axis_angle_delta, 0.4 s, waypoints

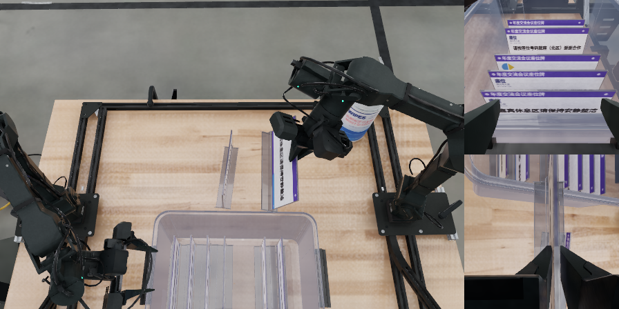R 44 -124 300, -36 43 -83, 1 89 46, 4. L -180 195 188, 0 -87 -49, -100 0 0, 79. Camera -312 16 1037, 44 0 -90, -1 -100 0

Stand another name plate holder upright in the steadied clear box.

right position: -14.8 5.2 1.0; rotation: -0.81 0.56 0.16 7.5; gripper: 0.0
left position: 0.0 0.1 -0.4; rotation: 0.85 -0.50 -0.15 2.4; gripper: 8.0
